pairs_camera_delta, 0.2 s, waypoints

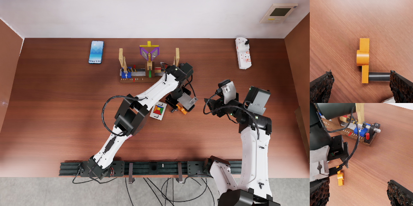R 246 -25 738, -44 -40 80, 85 -46 24, 62. L 130 7 889, 27 54 80, -71 67 -21, 64. Camera 903, 0 -31 -95

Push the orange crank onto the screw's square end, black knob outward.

R: position x=-1 y=+1 z=+0 rotation rx=-0.3 ry=+0.3 rz=+0.3 grip=-1 | L: position x=+9 y=+16 z=+19 rotation rx=-0.6 ry=+0.0 rz=+0.1 grip=+1
